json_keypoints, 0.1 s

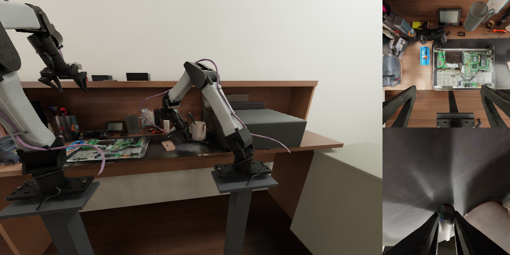R 328 -141 20, 7 -41 -91, 87 -43 26, 20. L 269 352 310, 48 0 -88, 0 -100 0, 90. Camera -395 -64 338, 94 -13 -32, -14 -99 0
{"right": {"points": [319.7, -91.3, 128.8, 310.5, -132.4, 14.7, 344.8, -149.3, 24.9]}, "left": {"points": [211.4, 352.4, 415.3, 268.9, 297.3, 310.2, 268.8, 406.9, 309.8]}}

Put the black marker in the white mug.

{"right": {"points": [310.9, -103.1, 191.1, 311.2, -129.2, 72.6, 341.5, -145.3, 81.5]}, "left": {"points": [211.4, 352.4, 415.3, 268.9, 297.2, 310.2, 268.8, 406.8, 309.7]}}
